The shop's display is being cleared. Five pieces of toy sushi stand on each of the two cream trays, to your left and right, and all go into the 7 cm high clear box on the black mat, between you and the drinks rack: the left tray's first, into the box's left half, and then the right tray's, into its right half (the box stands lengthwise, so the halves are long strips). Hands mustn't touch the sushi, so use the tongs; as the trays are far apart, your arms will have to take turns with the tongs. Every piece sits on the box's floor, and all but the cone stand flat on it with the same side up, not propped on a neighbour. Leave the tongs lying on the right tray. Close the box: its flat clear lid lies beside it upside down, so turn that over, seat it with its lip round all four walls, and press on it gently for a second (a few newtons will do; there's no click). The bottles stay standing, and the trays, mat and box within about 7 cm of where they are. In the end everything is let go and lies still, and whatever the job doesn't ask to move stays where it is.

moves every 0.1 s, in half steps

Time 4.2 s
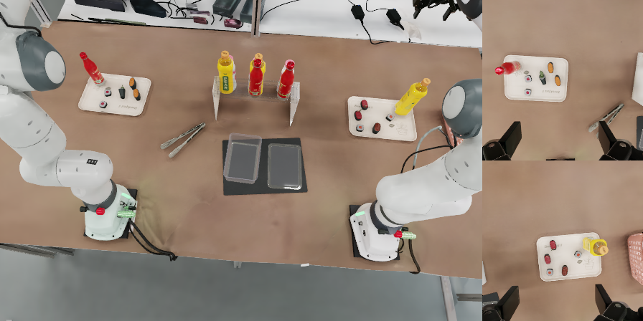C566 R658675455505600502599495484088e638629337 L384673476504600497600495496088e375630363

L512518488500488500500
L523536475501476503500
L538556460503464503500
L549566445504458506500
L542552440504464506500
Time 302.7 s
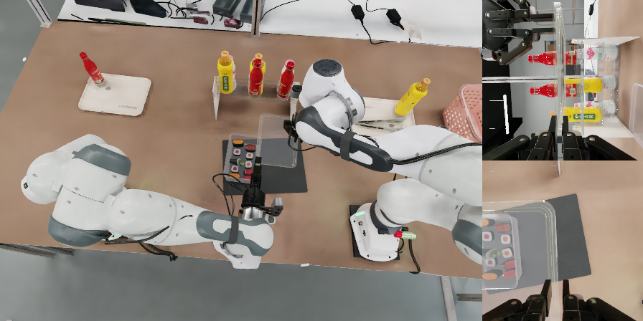C566 R555732373499600497599501487018e626633282 L518735356512500599500600500008e423653296

R519446501 L503500499503498523492
R517466501507496499500 L503500499507498546492
R516486502506496496500 L502500501512498587492
R516494502506496496500 L502500501514498616492
R516496502505496498500 L502498501519498638492
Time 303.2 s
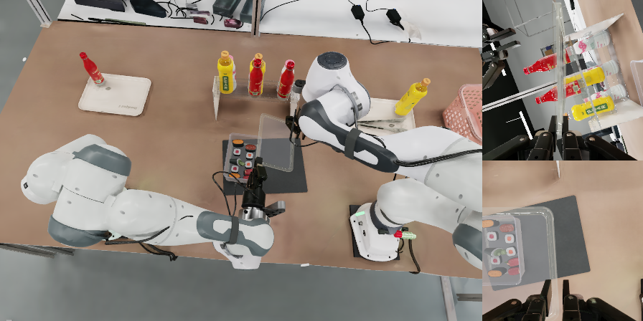C566 R555725373498600498599501486018e626634280 L519735355512500599459591505008e423653296

R516496502505496498500 L500498500519500647492e513490531
R516496502505496498500 L499496502520500651492e513488538
R514498502503496497500 L498496504519498653492
R514502502503496497500 L496490505518498655492
R511504500 L496486505518498655492
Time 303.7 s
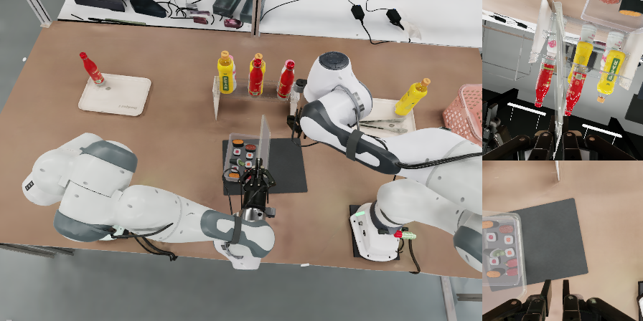C566 R556724373499600499599501487018e627635279 L519737355513498599405528513008e425654299

R506504500 L495482502518498655492
R502504501 L494482500518498655492
L494482500518498655492e500478541
R497502503 L493482501517498657492e501478544
R497500503 L492482503516498654492
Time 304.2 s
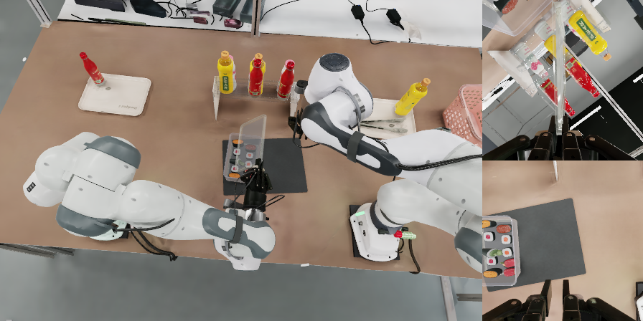C566 R557725373500600499599500488018e627635278 L519737355514498599424435509008e427653301

R497500503 L493482506515498651492
R497500503 L492480503513498631492
L493478501511498609492
L490502502504500569492
L489526506495500537492
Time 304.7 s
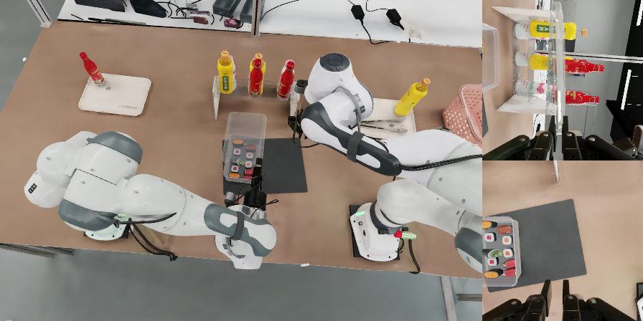C566 R557725373499600500599501488018e627635278 L519738356513500599492400501008e428653304

R482506497 L489554511489500517492
R464510494 L487580516484500508492
R456512492 L485582515485498505492
R432518487 L480586516484498502492e524514525
R409522484496504500500 L479588513483496499492e524514525
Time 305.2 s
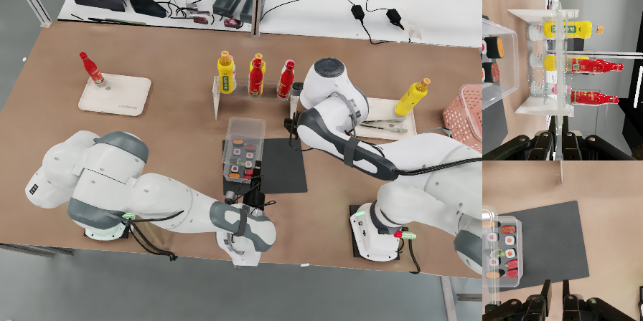C566 R553726372500600503600500490018e626635278 L519749358514506599496400507008e431655306

R397524483493506501500 L480586511482496497492
R386526483491506501500 L483574510482496497492
R384526487488506502500 L485560509484496498492
R383526490488506502500 L485552505486498498492
R382524492488506502500 L487536501489498500492
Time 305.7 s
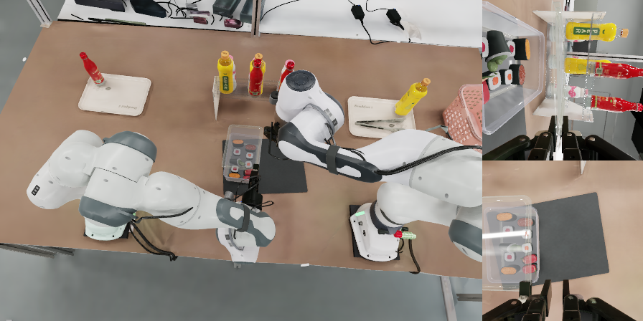C566 R537731368501600504599500490018e622632287 L518761360514513598494401514008e434658307

R380524491488504502500 L486522498491496501492
R377522488488504502500 L486512498493496501492
R380520487488506504500 L486508498493496501492
R389514486487506505500 L487508499493496501492
R401508487485506509500 L487508499494496500492
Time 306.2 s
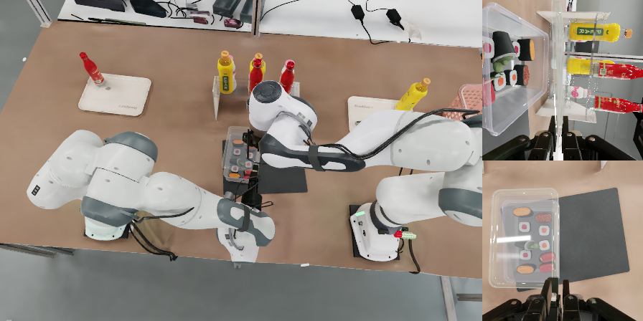C566 R521736366504600506599497490018e616629305 L517763360514514598494401515008e435659308

R414502488484506508500 L487506499494496500492
R427500489484506508500 L489502500
R439496490483506510500e511506630 L494498500
R446494489483506510500e508510612 L496494498
R452492491486506507500 L498492499
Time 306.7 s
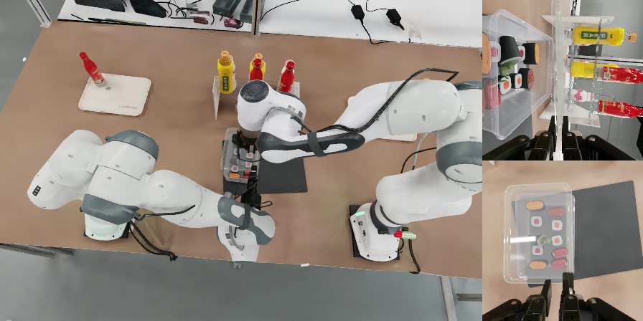C566 R513738365502600504600498491018e616629324 L516764360512516598493402517008e435659309

R454492490491508507500 L498492499
R456492486491508505500 L498496499
R459494489491508505500 L496498500
R460494492491506505500 L496500500
R466494494490506504500 L496502500
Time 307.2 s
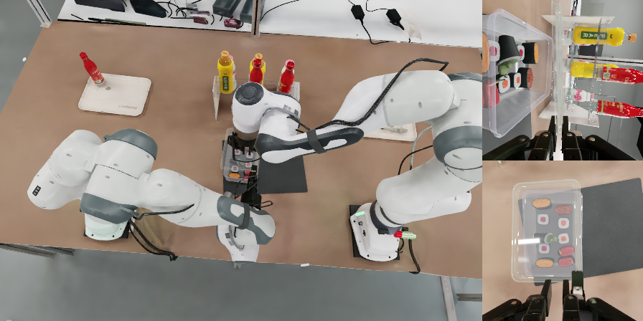C566 R509739364501600504600499491018e616630330 L516763360512517598493402518008e435658309

R472492495490506504500
R476492496490508502500
R479490498490508502500
R481490499492508503500
R482490497492508503500
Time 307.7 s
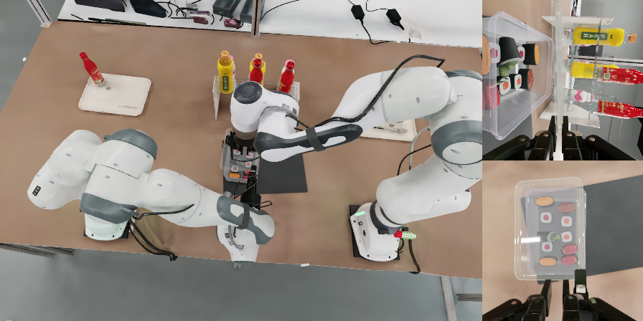C566 R507739364500600503600500490018e616631333 L516764360512517598493402518008e435658309

R486492496493506501500
R491494496494504500500
R493498495
R495500496
hold
